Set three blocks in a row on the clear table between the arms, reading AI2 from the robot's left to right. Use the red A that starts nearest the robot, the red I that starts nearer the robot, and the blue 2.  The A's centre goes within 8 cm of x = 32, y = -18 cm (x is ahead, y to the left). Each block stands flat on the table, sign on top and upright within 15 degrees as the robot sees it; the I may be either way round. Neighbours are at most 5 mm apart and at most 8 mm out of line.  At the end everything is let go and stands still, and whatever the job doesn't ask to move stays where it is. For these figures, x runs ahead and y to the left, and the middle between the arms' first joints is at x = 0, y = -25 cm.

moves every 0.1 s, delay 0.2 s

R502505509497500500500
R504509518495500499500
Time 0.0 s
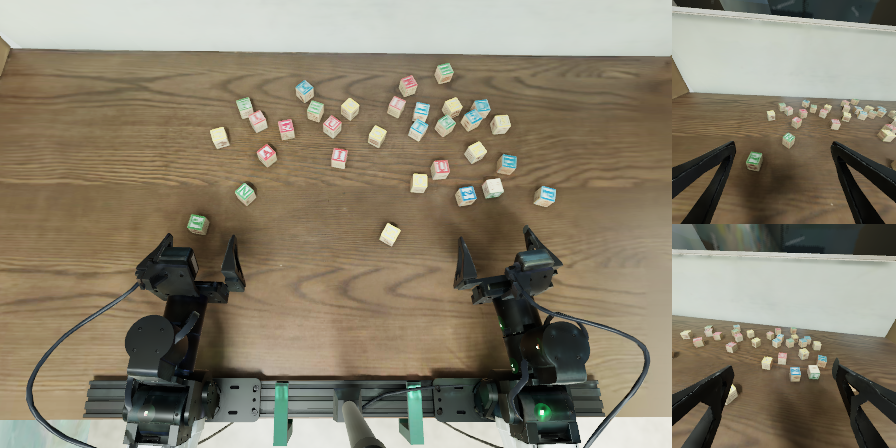C571 R568649298488510599599494513102 L454656299501514599600495500100

R505521527486500498500
R504527530479499498500
R504519531477498497500
R504500533482498496500
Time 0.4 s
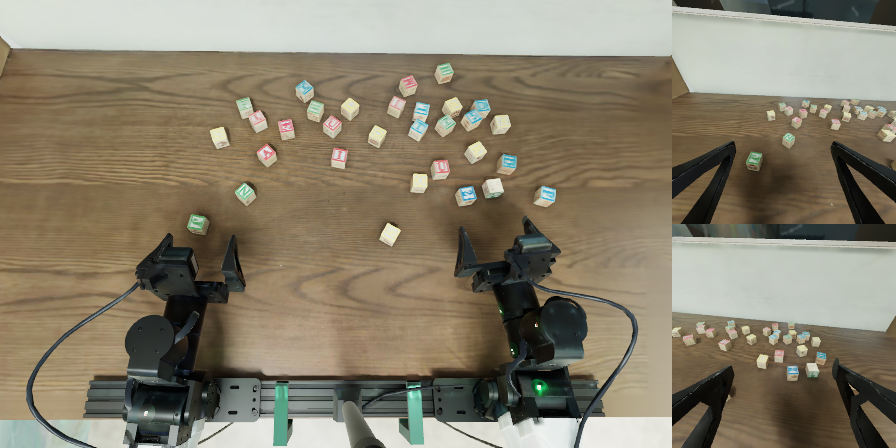C571 R570655304490521597599495511102 L454656299501514599600495500100

R503494533484497496500
R503498531483497495500
R503498528483498495500
R503497528483498495500
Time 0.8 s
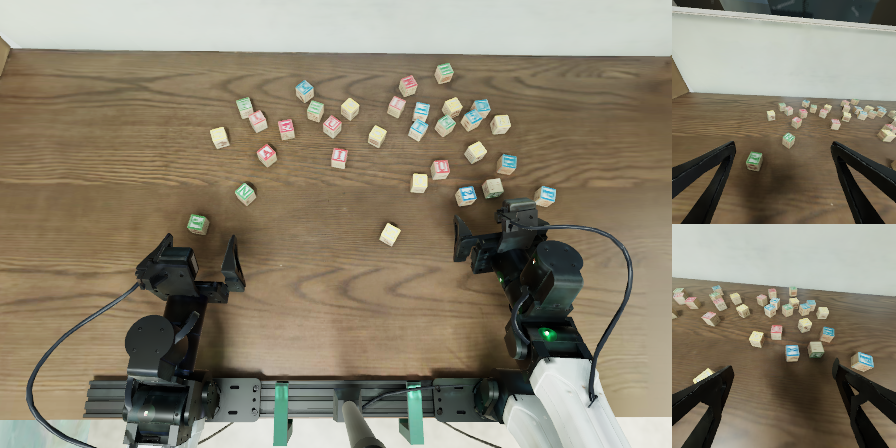C571 R572664312490551586599497513102 L454656299501514599600495500100

R504495527484498495500
R505496527484499495500
R505497524483499495500
R505497524483499494500
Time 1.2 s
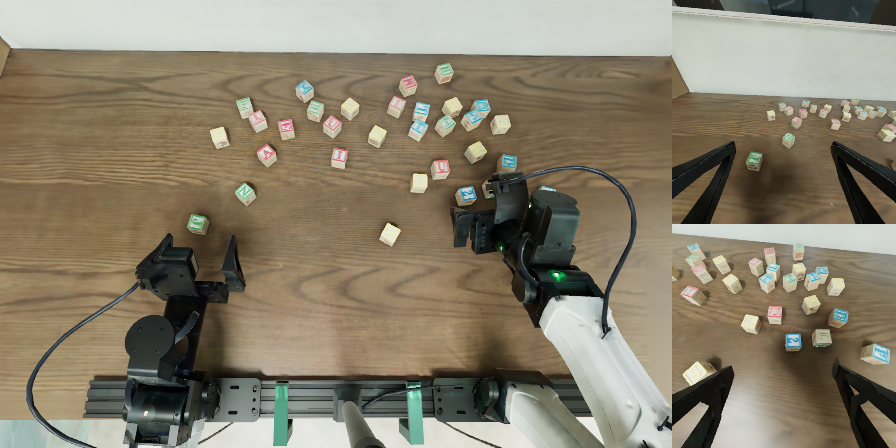C571 R573669317490573567599499515102 L454656299501514599600495500100

R504498523483499494460
R503499522483498494460
R502500520483498495475
R502500519483498495493
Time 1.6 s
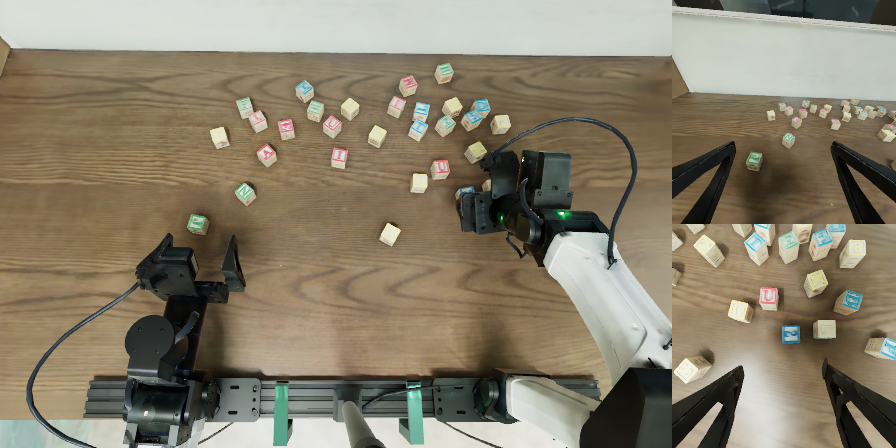C571 R574673320493590544599500515072 L454656299501514599600495500100

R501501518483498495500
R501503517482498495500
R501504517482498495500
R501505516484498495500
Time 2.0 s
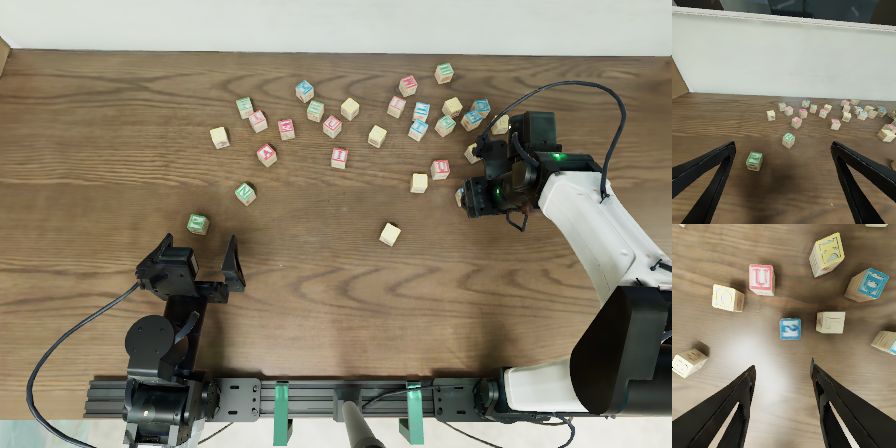C571 R574676322496598518599501515056 L454656299501514599600495500100

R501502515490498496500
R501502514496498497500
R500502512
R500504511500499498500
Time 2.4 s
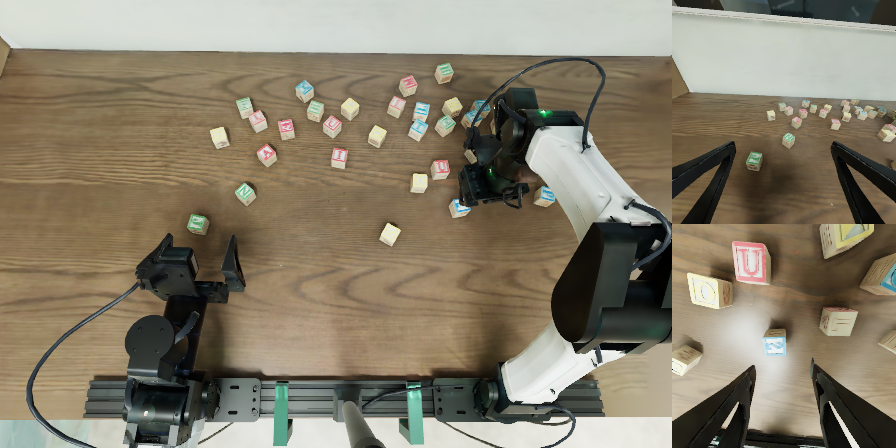C571 R575679324499600498599501516056 L454656299501514599600495500100

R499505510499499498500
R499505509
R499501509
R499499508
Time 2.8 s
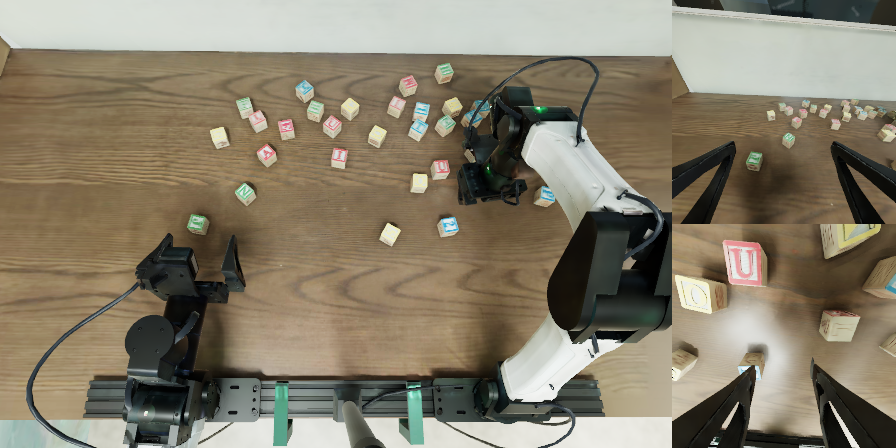C571 R575681325500600495599501516056 L454656299501514599600495500100

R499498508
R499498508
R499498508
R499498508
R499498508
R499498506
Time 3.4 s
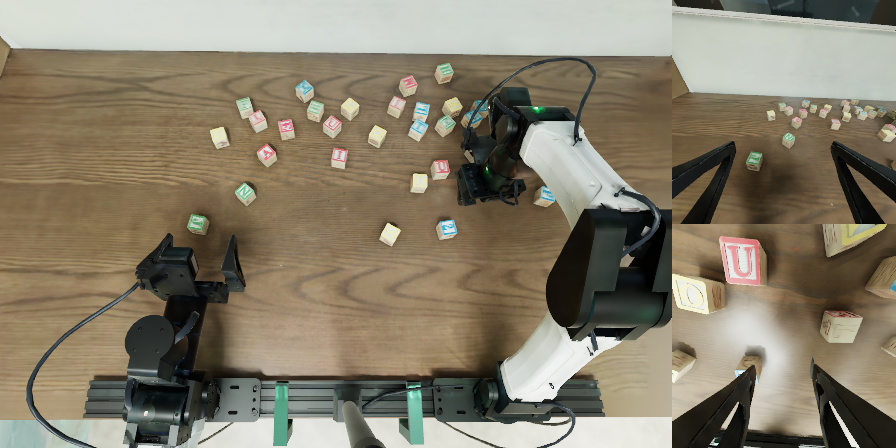C571 R575681325501600495599500516056 L454656299501514599600495500100

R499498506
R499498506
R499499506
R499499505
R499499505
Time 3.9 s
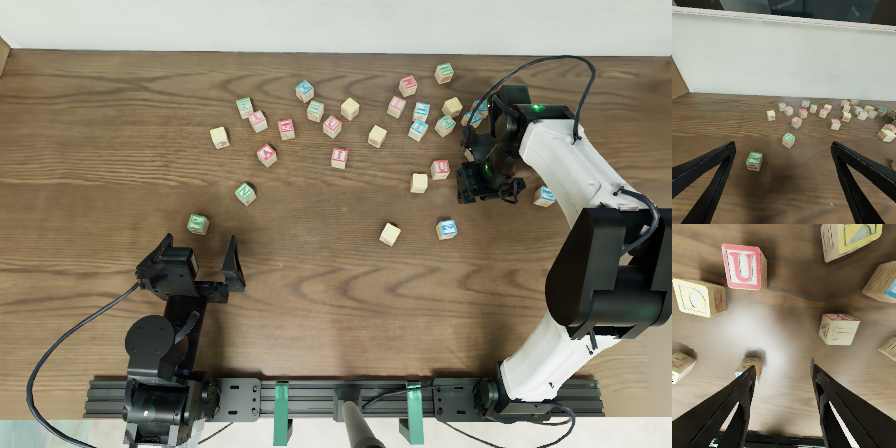C571 R575681326501600495599500516056 L454656299501514599600495500100

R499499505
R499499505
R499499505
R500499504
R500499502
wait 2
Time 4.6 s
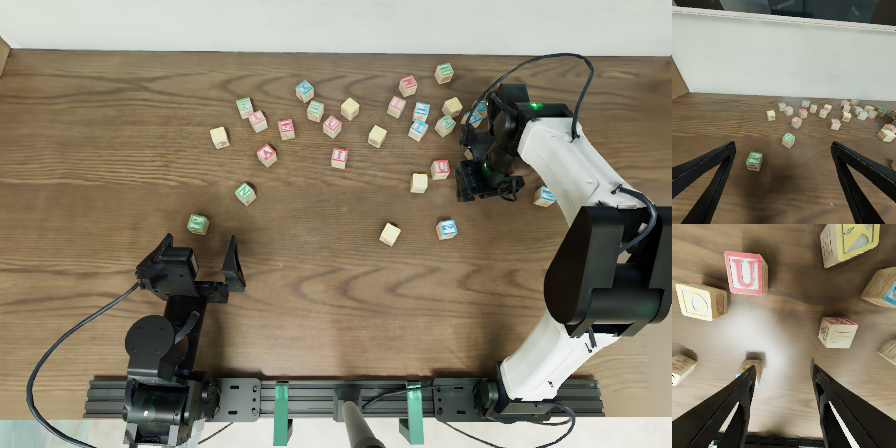C571 R575681327501600496599499517056 L454656299501514599600495500100

R495498492499500500506
R490496483499500500506
R483495470
R480493460
R486489469
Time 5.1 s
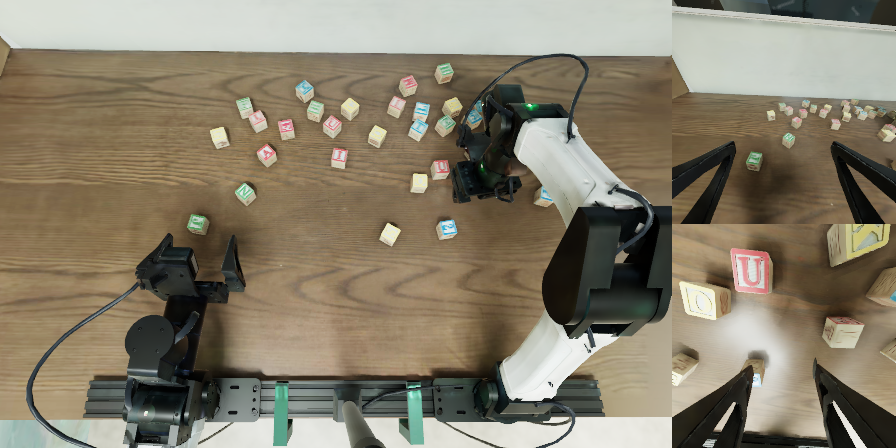C571 R573682325502600494598499517061 L454656299501514599600495500100

R486497474504502500500
R486507474503503500500
R488509473
R493512483
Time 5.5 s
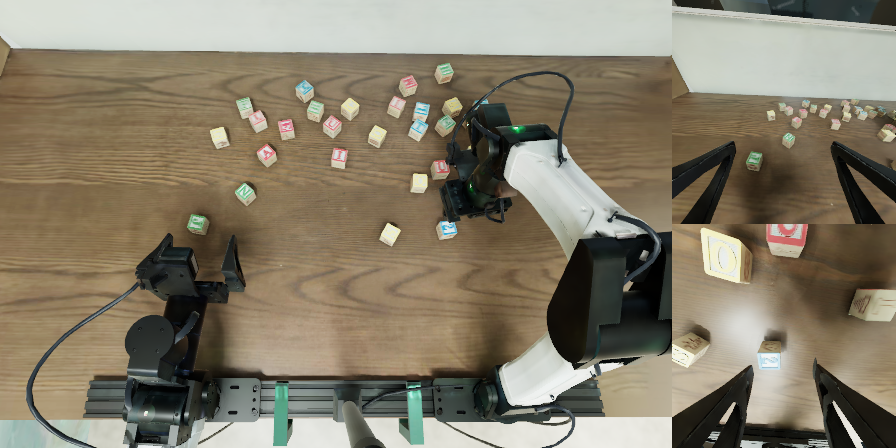C571 R567681315502600495598499518061 L454656299501514599600495500100

R498513492
R499515493
R499515491
R499514491
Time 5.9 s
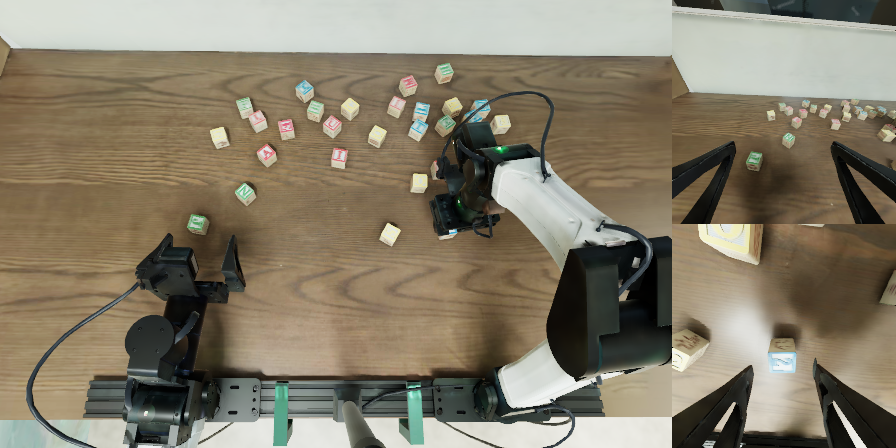C571 R564686312502600496599499517061 L454656299501514599600495500100

R500514491
R501515491
R502516491497500500500
R502516491497500500500
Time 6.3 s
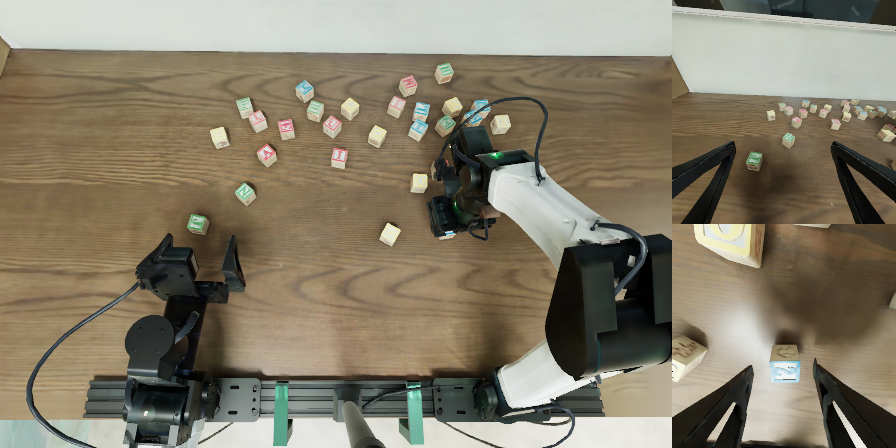C571 R563688313501600498599499516061 L454656299501514599600495500100

R502516491497500500500
R502513490497500500500
R502510489497500500500
R502507490
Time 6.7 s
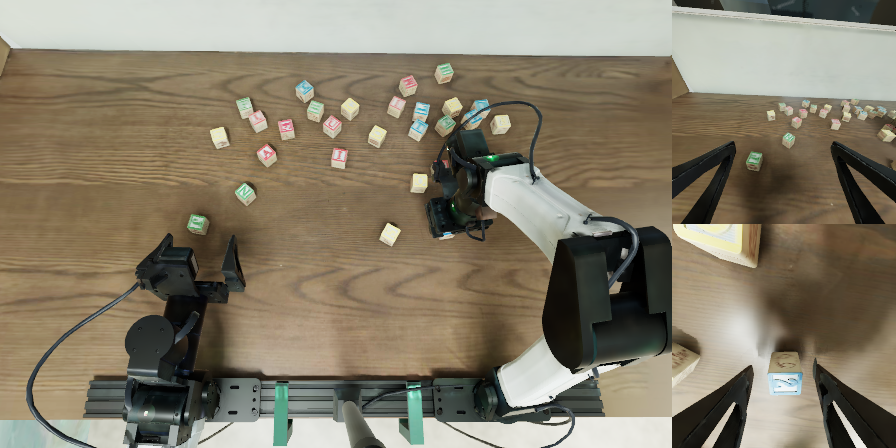C571 R563691313501600498599499516061 L454656299501514599600495500100

R502507490
R502507491
R502507490
R502507491
R502507491
R502507490
R502507491
R502506491
R502506491
R502506491
R502506491
R502506491
R501505492
R501503495
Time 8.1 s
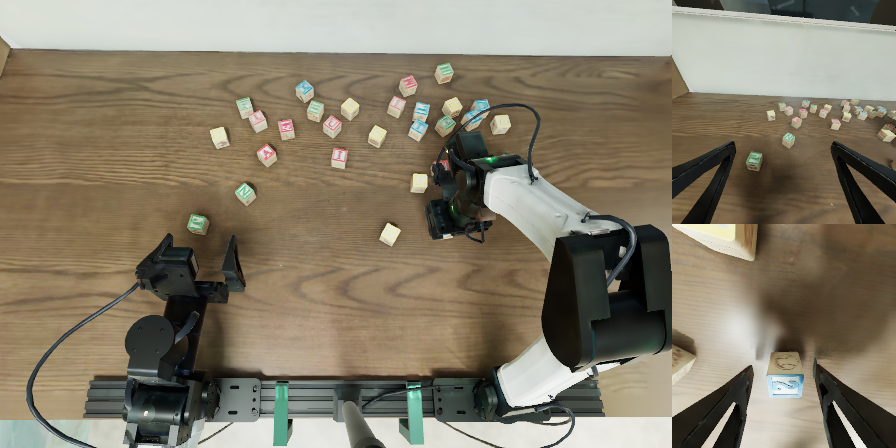C571 R563692312502600497599499516061 L454656299501514599600495500100

R500501498
hold
hold
R500500499500500500460
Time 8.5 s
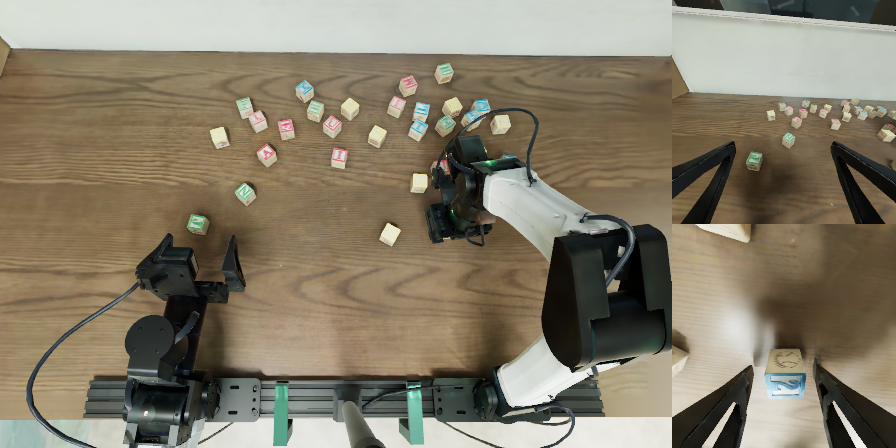C571 R563693311502600495599499516061 L454656299501514599600495500100

R500500499500500500460
R500500500500500500460
R500500499500500500471
R500500499500500500471
